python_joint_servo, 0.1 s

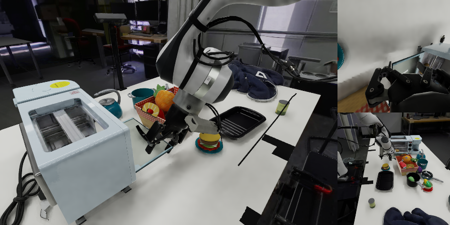R joints 0 24 13 -128 71 157 -47, 557 169 40, 21 51 -84, 8 84 53, 88. Camera 246 448 435, 59 -63 -51, -74 -68 -1
arm.servo_j([-0.007, 0.418, 0.233, -2.242, 1.231, 2.743, -0.816])
arm.gripper.move(0.088)

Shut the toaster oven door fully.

arm.servo_j([-0.059, 0.336, 0.236, -2.267, 1.256, 2.611, -0.822])
